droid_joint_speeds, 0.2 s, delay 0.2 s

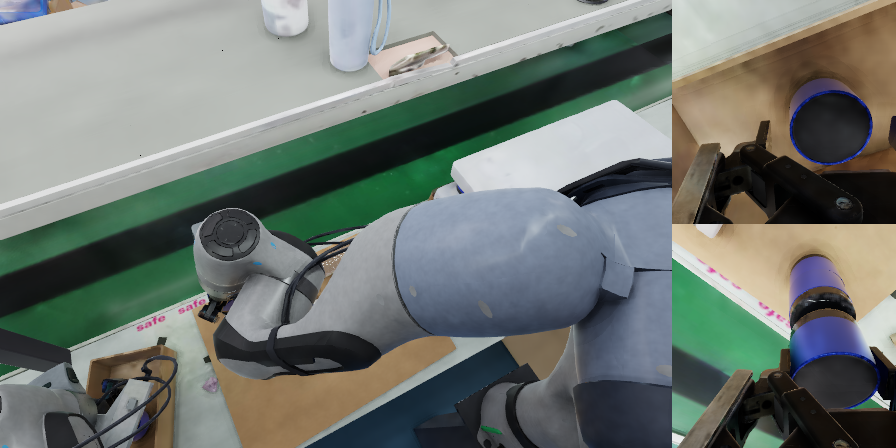R joints 53 14 -9 -126 3 158 -2, 454 138 153, 22 21 -95, -69 72 0, 60. L joints 23 -7 -7 -167 -3 161 -38, 326 403 56, 1 0 -100, -83 56 -1, 88. Camera 138 40 852, 45 -22 -87, -43 -90 0

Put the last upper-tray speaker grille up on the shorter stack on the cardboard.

[0.00, 0.01, 0.00, -0.01, 0.00, 0.01, 0.00, 0.78, 0.00, 0.06, 0.01, 0.01, 0.03, 0.05, -0.02, 0.00]
